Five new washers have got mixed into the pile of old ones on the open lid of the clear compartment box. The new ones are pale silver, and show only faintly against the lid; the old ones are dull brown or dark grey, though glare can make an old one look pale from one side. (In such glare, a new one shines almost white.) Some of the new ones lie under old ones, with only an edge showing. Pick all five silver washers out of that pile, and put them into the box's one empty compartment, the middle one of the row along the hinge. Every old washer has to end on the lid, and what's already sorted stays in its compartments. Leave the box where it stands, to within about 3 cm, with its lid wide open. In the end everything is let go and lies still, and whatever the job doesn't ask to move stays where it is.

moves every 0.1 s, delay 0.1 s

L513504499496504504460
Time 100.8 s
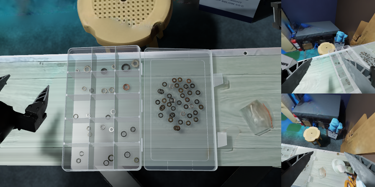C573 R550643327493583555599500512082e610616241 L428670306524557579596500471083e385610187

L527507498493509508460
L548509497489516513460
L558512496486519517468e481478580
L565511496486522518481e490457607
L563511496486522518493
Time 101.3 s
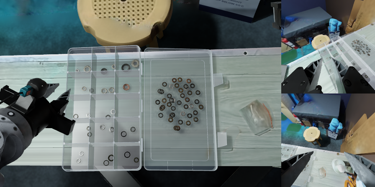C573 R550643327493583555599500512082e610616241 L446676304524575561587511452021e382603211

L564515495485523519500
L562516496485523519500e563450613
L563516497486523519500e580463596
L561516498487522519500
L562519497486522518500
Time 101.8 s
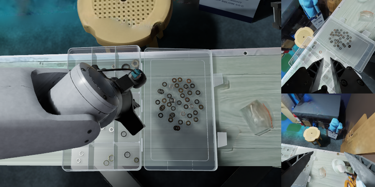C573 R550643327493583555599500512082e610616241 L477684300513595528558516420017e405581265

L562522497485521518500e605495545
L552526498487518516500e597502529
L540528501491516514500
L520530500492512511500
L508529499493509508500e543515502
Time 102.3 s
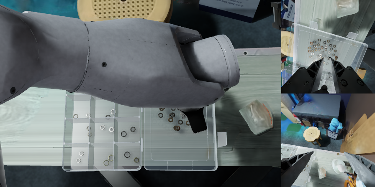C573 R550643327493583555599500512082e610616241 L501696298490599504525506403017e448582283

L501521500496504505500e532502498
L499512503500502502500
L499504503
L499501501e505497499
Le506496499
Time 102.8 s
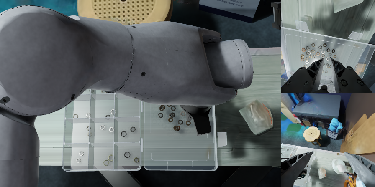C573 R550643327493583555599500512082e610616241 L502704298485599499519502402017e459586283

hold
hold
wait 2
L499502499
L498505498
L497508498e514494497
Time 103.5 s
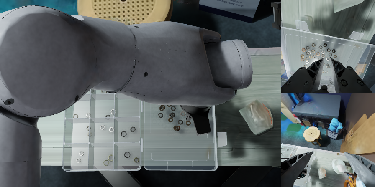C573 R550643327493583555599500512082e610616241 L502704298485599500519503402017e461584283

L497510498e519493495
L496505502501501502483
L498501502501500501483
L500500500500500500492
L499500500500500500492
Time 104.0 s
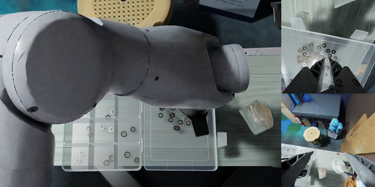C573 R550643327493583555599500512082e610616241 L501707298485599500519503402009e465583282

L499501500500500500492
L500488500
L500475500
L501481502
L501493501e507490496
Le508494497
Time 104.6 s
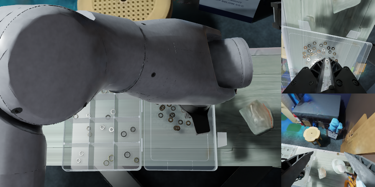C573 R550643327493583555599500512082e610616241 L502701298485599500519503402009e464578281

hold
hold
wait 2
L490489501
L480478502
L467477506e485469491
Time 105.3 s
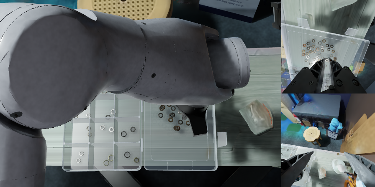C573 R550643327493583555599500512082e610616241 L499698297485599499518502402009e464574279

L458483506e482471490
L453490507
L456496505
L460503503
L464506503
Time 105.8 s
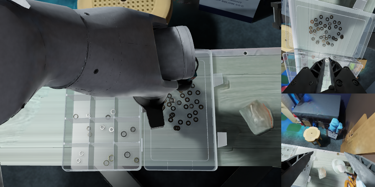C573 R550643327493583555599500512082e610616241 L479693300485599500518503402009e454565277

L476522501
L487536501
L494533498
L496522498
L499509500501500500514
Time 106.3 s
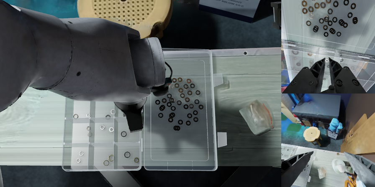C573 R550643327493583555599500512082e610616241 L470704300485599500519502402009e450571280

L499503500500500500508
hold
hold
hold
hold
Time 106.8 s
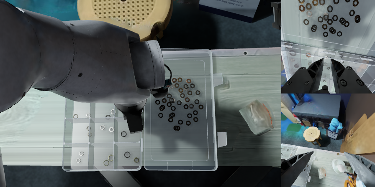C573 R550643327493583555599500512082e610616241 L470706300485599500519502402017e450572280

hold
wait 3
L504477500
L507455500
L520461510
L529478516
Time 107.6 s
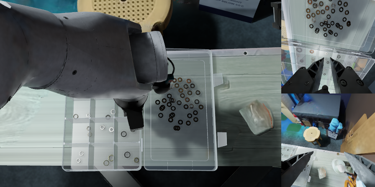C573 R550643327493583555599500512082e610616241 L472696300485599499519502402017e451567278

L536494520
L539503524
L539512523
L538516521
L525520512
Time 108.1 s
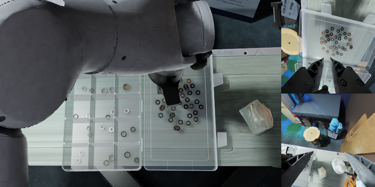C573 R550643327493583555599500512082e610616241 L490695311485599500519503402017e461572279

L513522505
L504517500e513512500
L502511500e511506499
L500504501
hold
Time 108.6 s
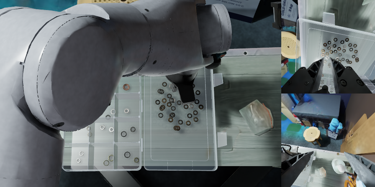C573 R550643327493583555599500512082e610616241 L495703313485599500519503402017e468580280

hold
hold
L500506499
L499512499
L499509499500500501483
L499503500500501501483
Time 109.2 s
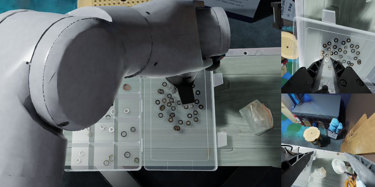C573 R550643327493583555599500512082e610616241 L495706313485599500519503402013e469582280

L500501499500501500492
L499501499500500500492
L499501499500500500492
L500488499
L500476499
L501480502
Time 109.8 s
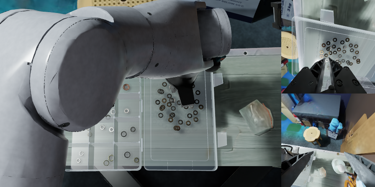C573 R550643327493583555599500512082e610616241 L495704313485599500518503402009e469581280

L500492502
hold
hold
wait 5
L491490496
L483479492
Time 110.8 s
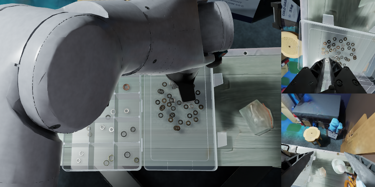C573 R550643327493583555599500512082e610616241 L495700312485599500518503402009e467576279

L473479488
L467485484
L463493481
L464497482
L465503483
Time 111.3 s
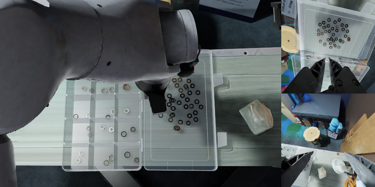C573 R550643327493583555599500512082e610616241 L480693305485599500518503402009e458566277

L466506484
L476522490
L487536497
L494533497
L497522498e496520508
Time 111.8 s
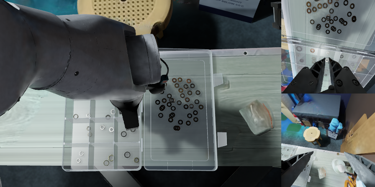C573 R550643327493583555599500512082e610616241 L468702301485599500519503402009e451568278

L499510500500500500514e496510504
L500504500500500500508
hold
hold
hold
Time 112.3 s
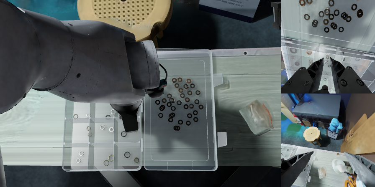C573 R550643327493583555599500512082e610616241 L468706300485599500518503402017e451570279

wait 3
L504478500
L507455500
L520461505
L529478508
L539495507e517507503
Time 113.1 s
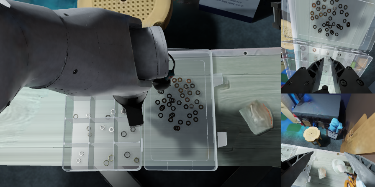C573 R550643327493583555599500512082e610616241 L473694301484599500518503402017e452564276

L544503510e523514505
L545512507
L543515507
L529519503
L516522500
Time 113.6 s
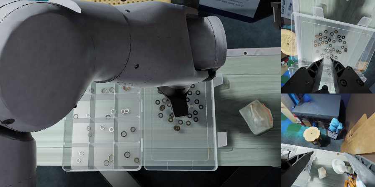C573 R550643327493583555599500512082e610616241 L495698305485599501518504402017e464572278

L505518498
L503512499
L501505500e507502499
Le505498498
hold
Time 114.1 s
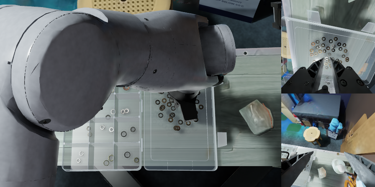C573 R550643327493583555599500512082e610616241 L496704305485599500518503402017e468577280

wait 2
L498500500
L496502499
L496505499
L497507500
L498505500500500500483
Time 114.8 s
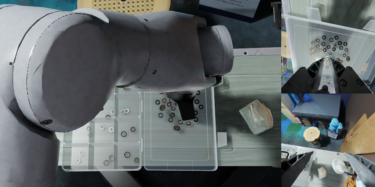C573 R550643327493583555599500512082e610616241 L495704305484599500518503402017e468577279

L499502500500500500483
L500501500500500500492
L500501500500500500492
L500501500500500500492
L501497502
L502494504
L503496512
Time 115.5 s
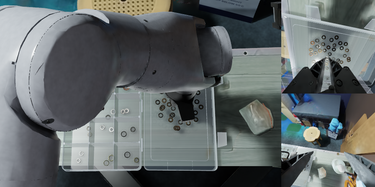C573 R550643327493583555599500512082e610616241 L495705305484599500518503402009e468578280

L505500519
L502504513
L500506503
L499504499500500500514
L500501500500500500508
